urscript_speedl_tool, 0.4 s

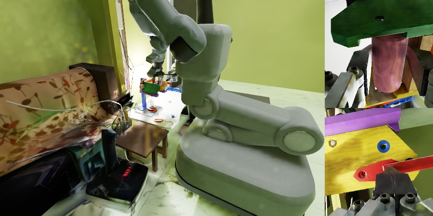R 20 345 1077, -47 32 -82, 85 -11 -52, 0. L -44 337 989, -10 93 36, -81 -29 51, 33. Camera 567, 0 46 89, 100 1 0

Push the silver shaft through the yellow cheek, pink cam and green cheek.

speedl(in_tool([-0.008, 0.000, 0.020, 0.00, 0.00, 0.00]), a=5) # right
rq_move(255) # right
speedl(in_tool([0.000, 0.000, 0.000, 0.00, 0.00, 0.00]), a=5) # left
rq_move(255) # left
